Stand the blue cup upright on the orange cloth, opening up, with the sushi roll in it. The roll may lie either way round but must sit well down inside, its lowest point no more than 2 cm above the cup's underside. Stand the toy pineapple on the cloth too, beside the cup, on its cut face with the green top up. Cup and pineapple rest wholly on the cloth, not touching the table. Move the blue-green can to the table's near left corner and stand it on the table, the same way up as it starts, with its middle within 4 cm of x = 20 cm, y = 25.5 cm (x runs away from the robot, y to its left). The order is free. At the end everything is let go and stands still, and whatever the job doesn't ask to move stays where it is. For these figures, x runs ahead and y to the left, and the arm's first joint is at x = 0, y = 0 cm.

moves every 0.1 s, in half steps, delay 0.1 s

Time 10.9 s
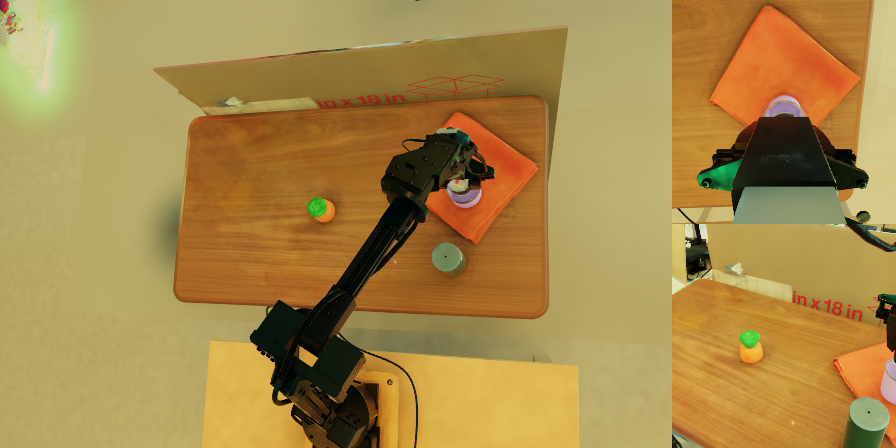C570 R479700297499600500401499510030

hold
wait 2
R500510500
R497520501
R496526498
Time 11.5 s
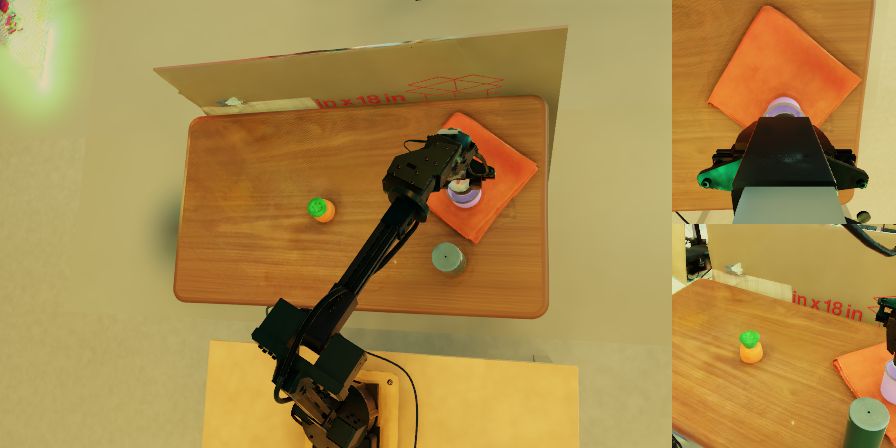C570 R479702297500600501401499510030

R498526499
R498520499
R500514500
R498506499
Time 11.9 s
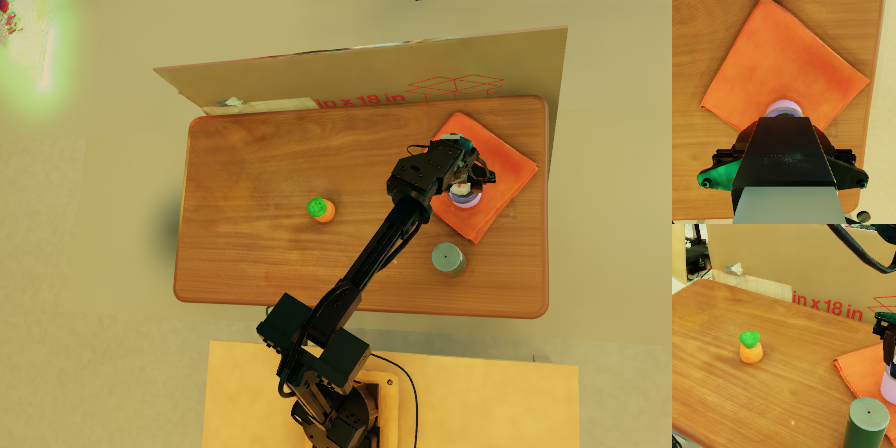C570 R479706297499600500401499510030

hold
hold
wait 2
R499500502500498500522
R500500500500498500522
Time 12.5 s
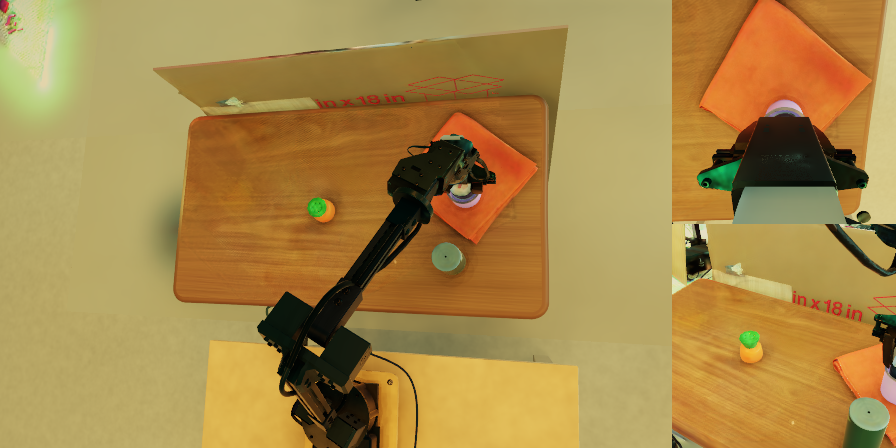C570 R479706297499600500401499510033

R498482499500498500518
R499464493
R494452468500502500500
R488448444
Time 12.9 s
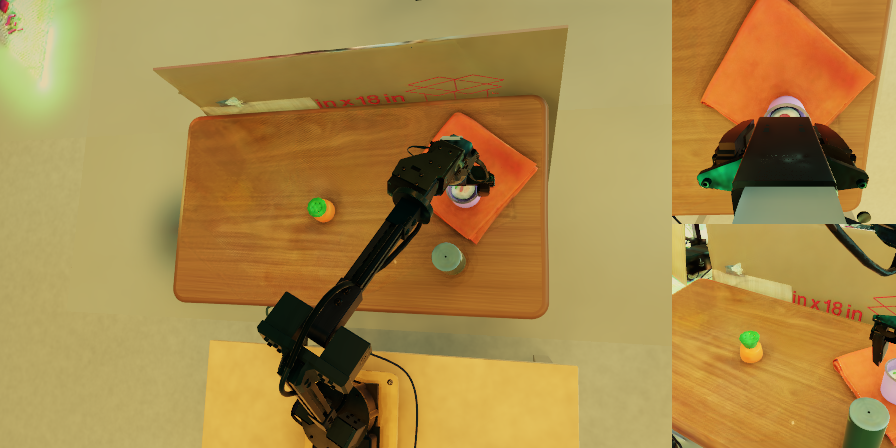C570 R478704295498600498400498510051

R486450426503506499500
R483464413503510499500
R486476421503510499500
R489482434503508499500
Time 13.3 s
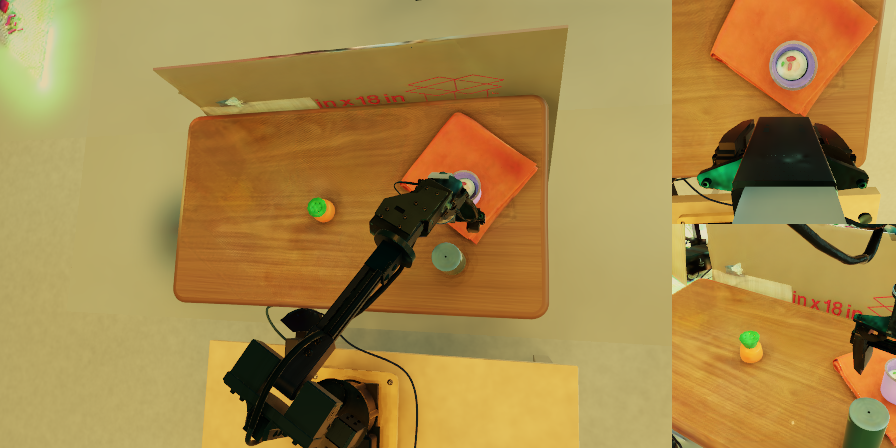C570 R474698278497600497401497515051

R493494452
R495504466
R497502483
R501498494
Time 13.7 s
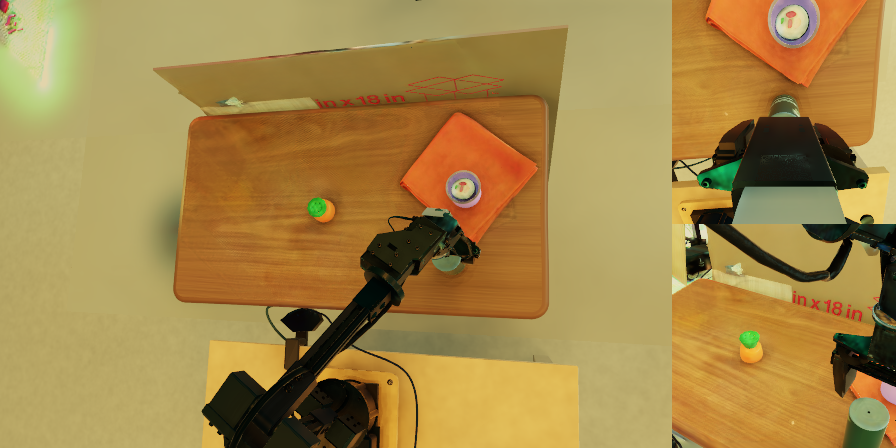C570 R473698271497600497401497516051

R501496498
R503494499
R501496498
R500496500
R500496500
hold
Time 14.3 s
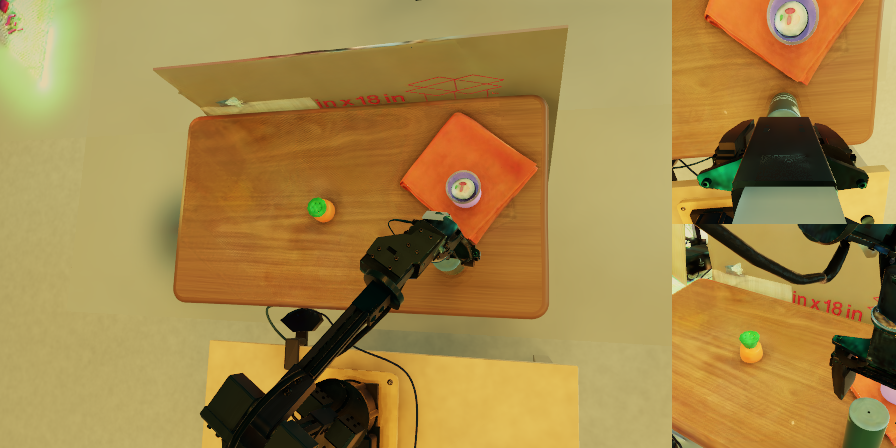C570 R473698271497600498401498516051

hold
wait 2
R498518499
R494538499
R494544499
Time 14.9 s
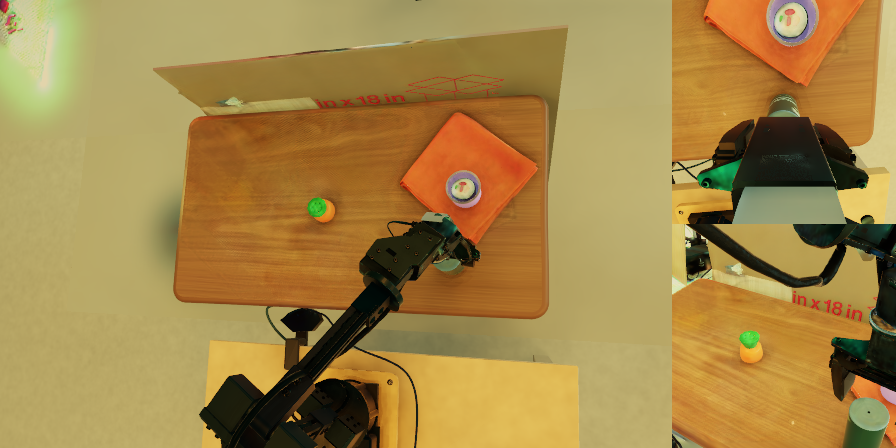C570 R473701271499600501401499516051

R496544498
R498534499
R496526498
R498518499
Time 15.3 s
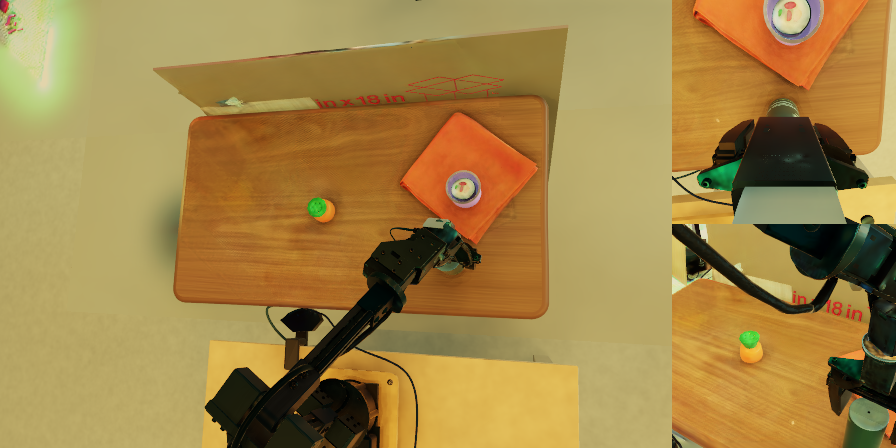C570 R473705271499600501401499516051

R497516501
R497510501
R497508501
R498506499497500501496
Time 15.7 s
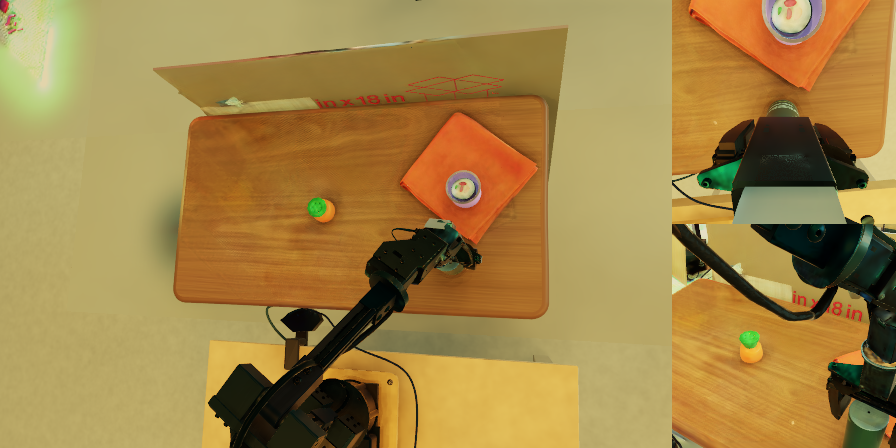C570 R473706271499600501401499516050

R498506499
R498506499497500501460
R500506500498500499460
R498504499498500499462
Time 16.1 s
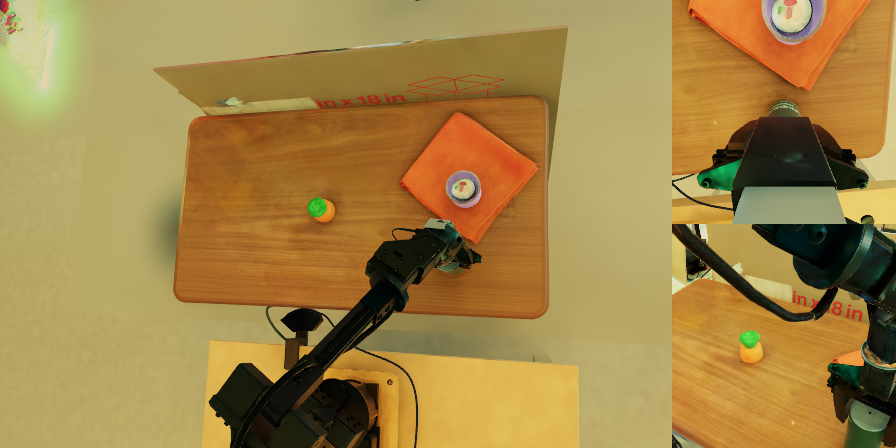C570 R473707271499600501401499516039

R500504500500500500462
R500504500499500502462
hold
R496480500
R494460499
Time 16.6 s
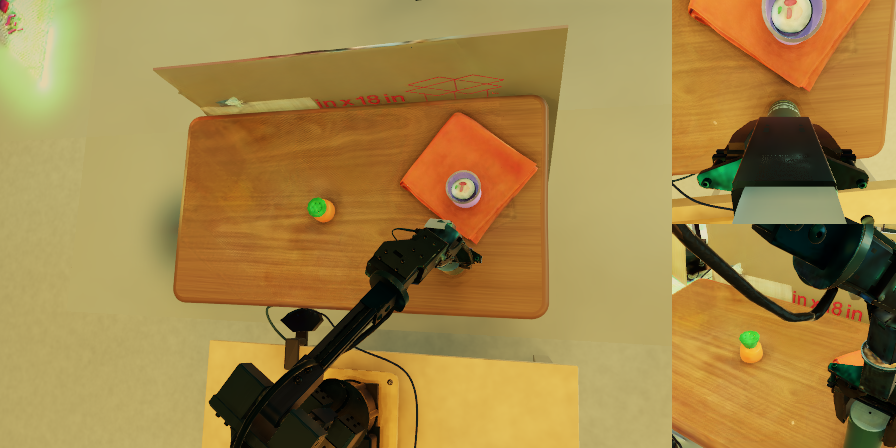C570 R472707270498600499401498516039

R464446500
R435442501503498499490
R402444504506488496490
R380458502504480497490
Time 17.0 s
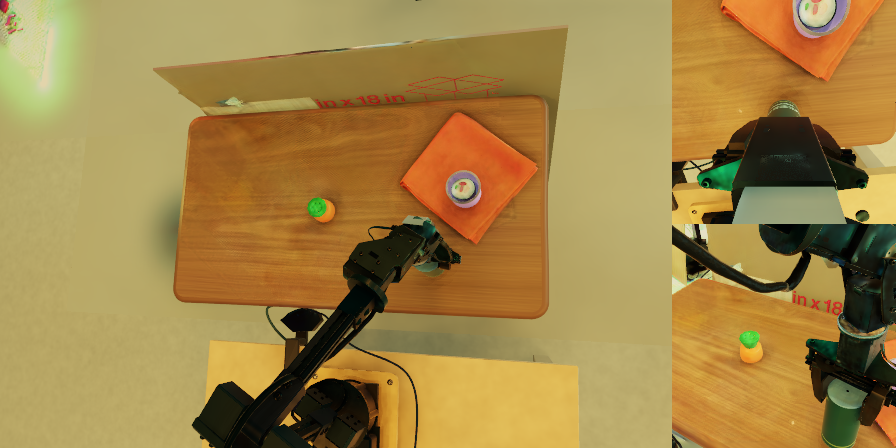C570 R462699270497600499401497517039

R368472500503470499490
R366478499504462497490
R365484497503458499490
R362488498503454499490
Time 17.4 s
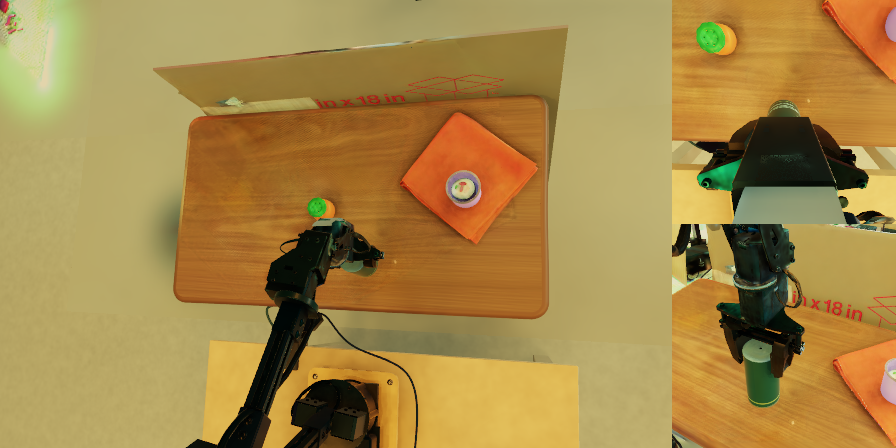C570 R432696270497600498400497494039

R364494494503452499490
R362496493502452501490
R364500494502456501490
R363506496503458499490
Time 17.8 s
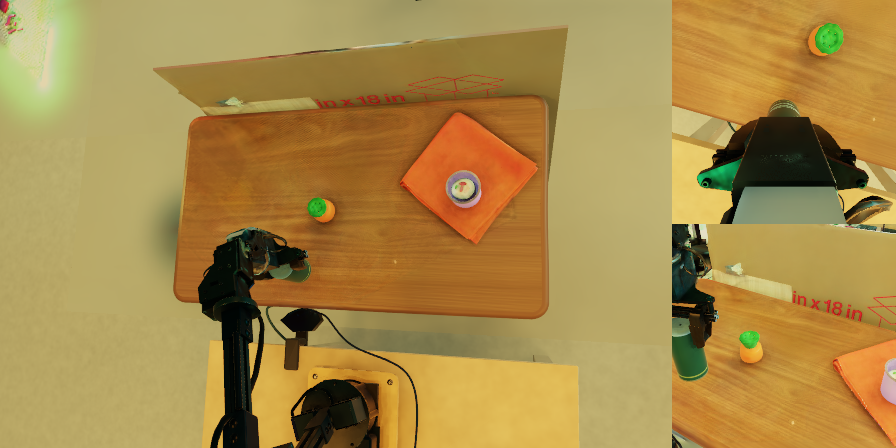C570 R406696268498600498406497467039

R366514495501464498490
R368516496500468500490
R386520496500478500490
R399524496502486501490
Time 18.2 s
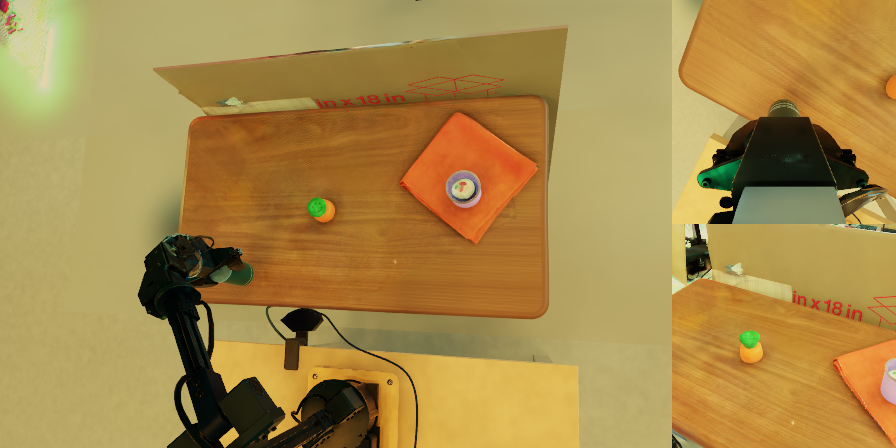C570 R383700267498600497412497452039

R423526497502492501490
R439530496
R467526499
R487522500
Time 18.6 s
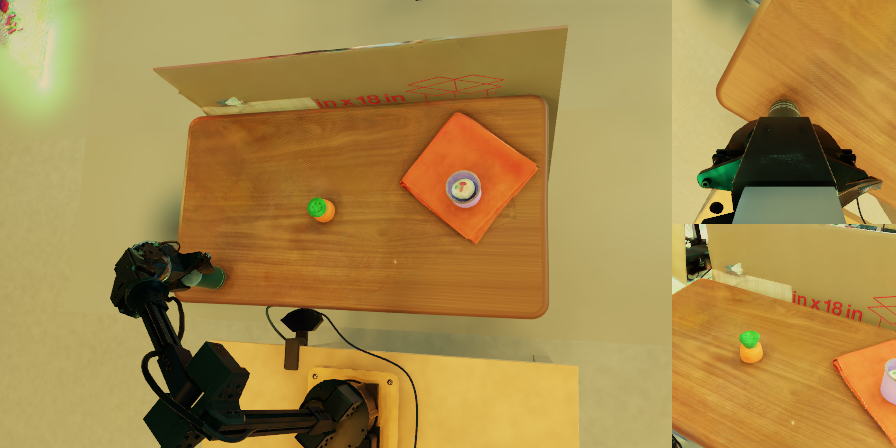C570 R373706267498600497414497449039

R496510503
R500504504
R500502504
R498498504
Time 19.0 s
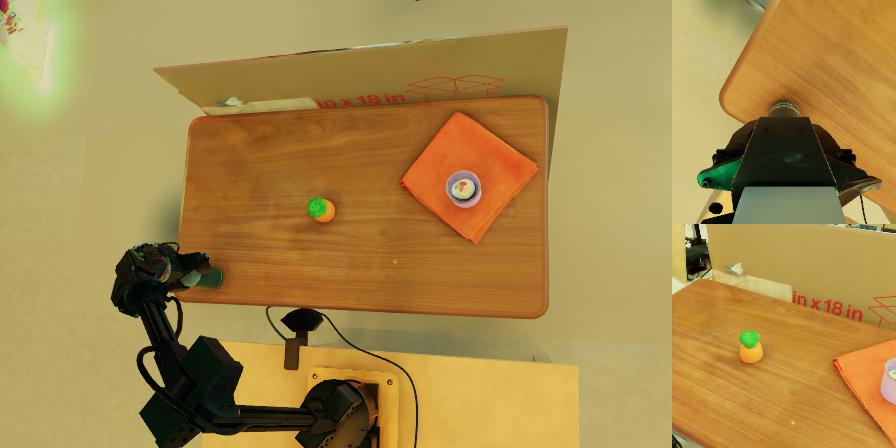C570 R372707267498600498414497449039

R498498504
R497498505
R498498504
R500498504
R500498504
hold
R502500501500500500514
R500500500500500500514
R499480502500500500512
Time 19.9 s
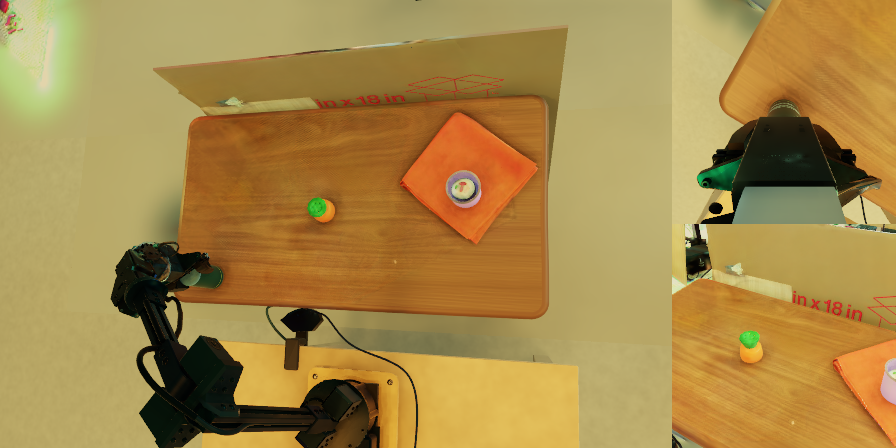C570 R372707267498600498414497449050

R500460500
R502430501
R504408504
R543424526504502504500
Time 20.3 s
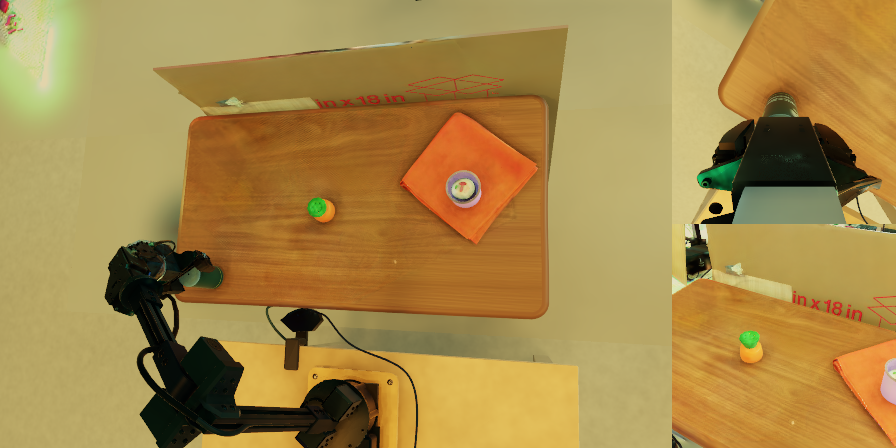C570 R373697267500600496414498449051

R585454545504506504500
R610486558501514503500
R620510559500520500500
R620526556500524500500
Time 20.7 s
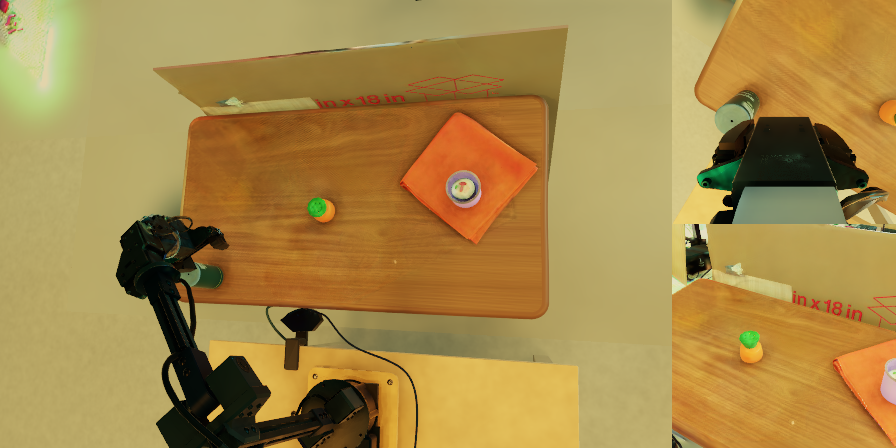C570 R393696278500600497411498455051

R615530556501524503500
R607534550499520502500
R596536544499518502500
R581532534499512502500
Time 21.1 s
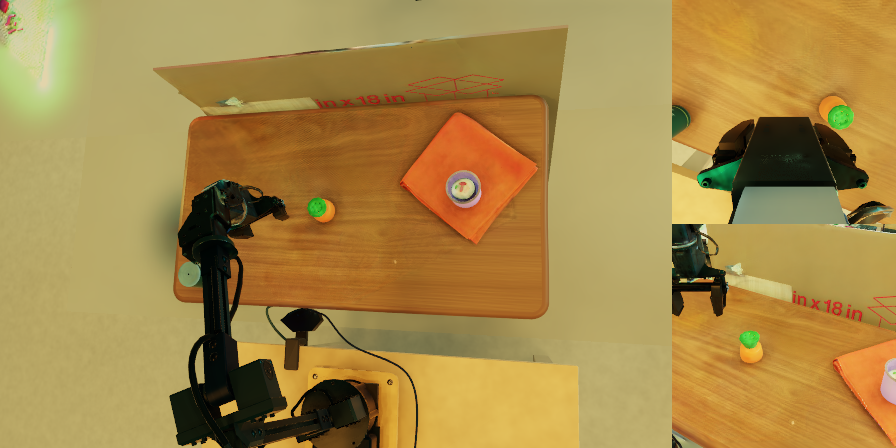C570 R410700288499600501407499464051

R567530527497508501500
R549522518497506501500
R537514516
R518504509
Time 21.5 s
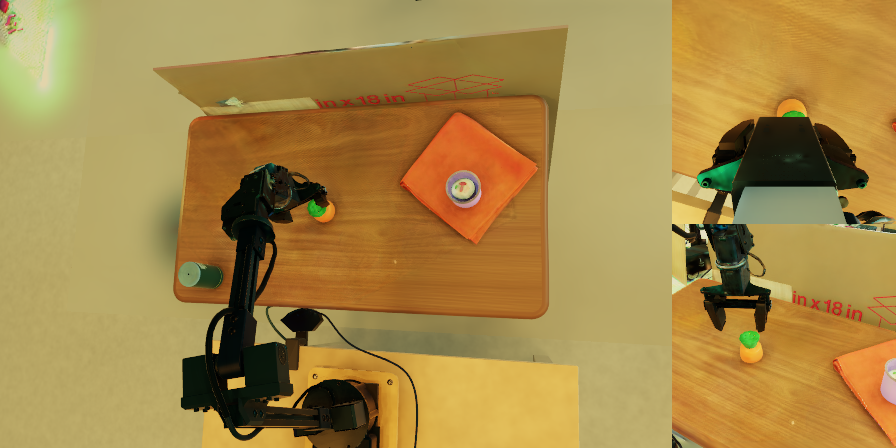C570 R421706292500600498406499466051

R507500504
R499496502
R499496502
R499496502
R498494504
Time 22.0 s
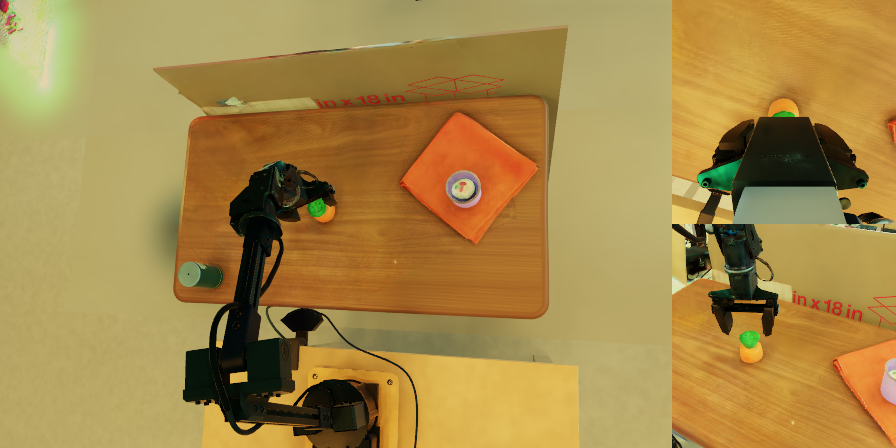C570 R422707292500600497406499467051

R499496502
hold
hold
hold
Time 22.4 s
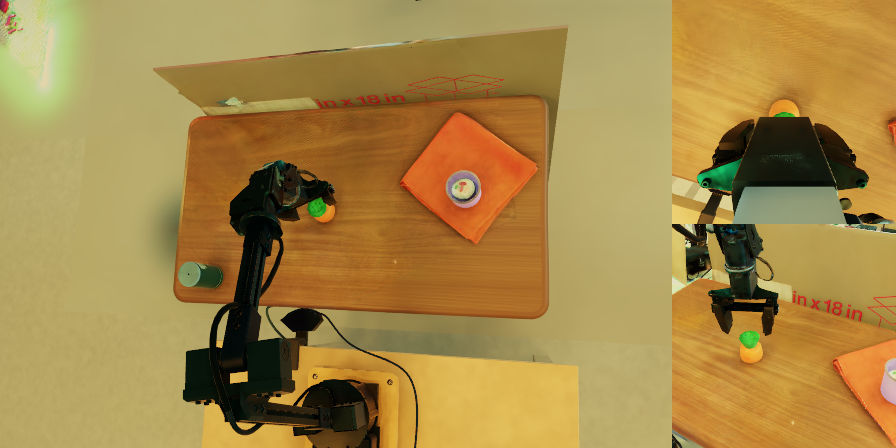C570 R422707293499600499406499467051

R500518496
R499536493
R501538494
R502536492
R501526494
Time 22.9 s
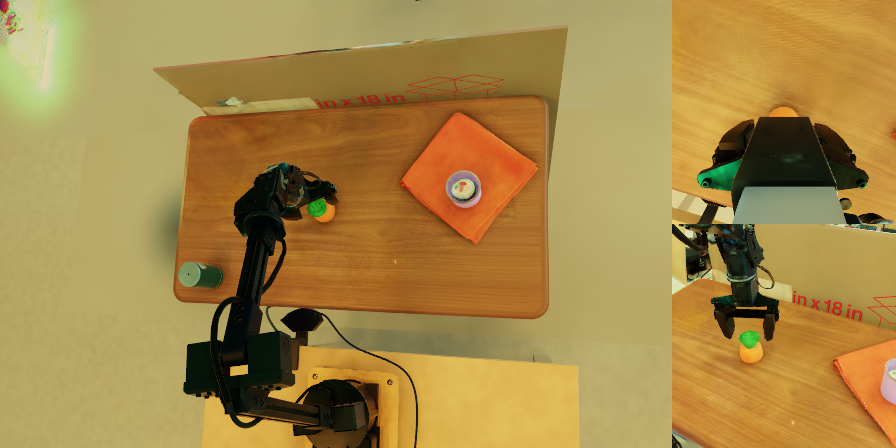C570 R422712294499600500406499467051

R500518496
R500512496498500499494
R501508494498500499494
R501506494498500499490
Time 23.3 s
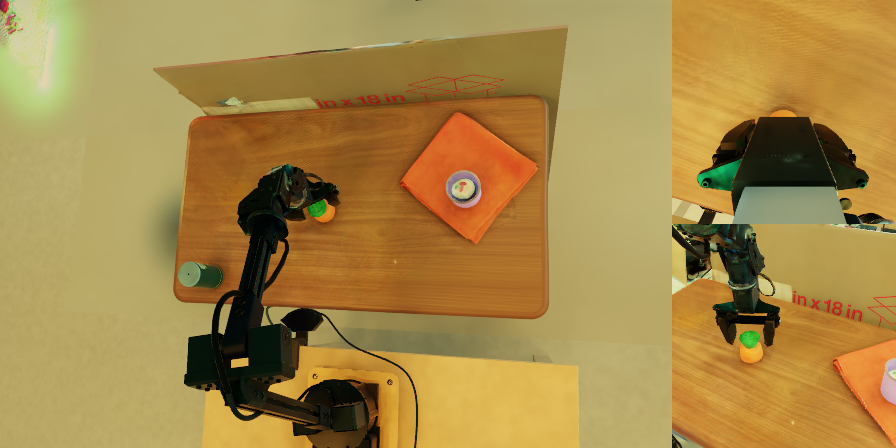C570 R422713293499600500406499467044

R500506496498500499493
R499506497500500500460
R500506496497500501460
R500504496498500499473
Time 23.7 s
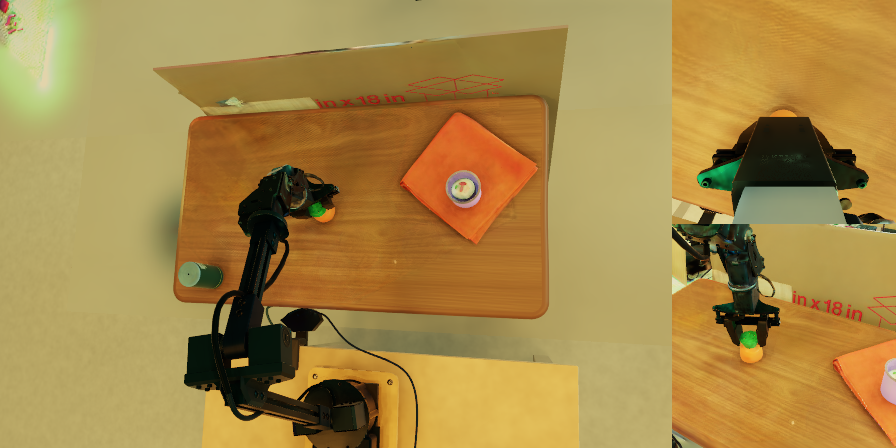C570 R422713293499600500406499467028

R499504497500500500473
R499502497499500502473
hold
R503482499
R506460501
R536448514500502500490
R565446526503506499490
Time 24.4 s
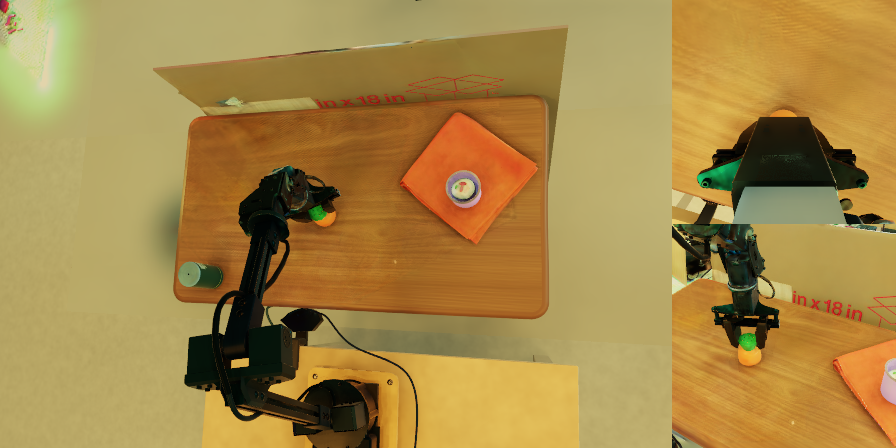C570 R424712291499600494406497466028

R600454542507518499490
R619466544504526500490
R629478545502534501490
R632488545502538501490
